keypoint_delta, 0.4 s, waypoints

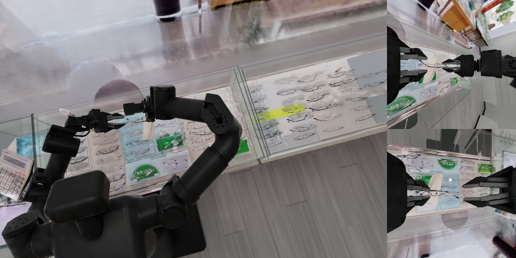R -225 1049 322, -35 94 -2, -21 -6 98, 14. L -343 1017 294, 76 59 25, 25 9 -96, 27. Camera 1155, -1 97 24, 100 1 0

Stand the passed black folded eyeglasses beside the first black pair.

R501500500496500515502501487 L533529515501503491501503500
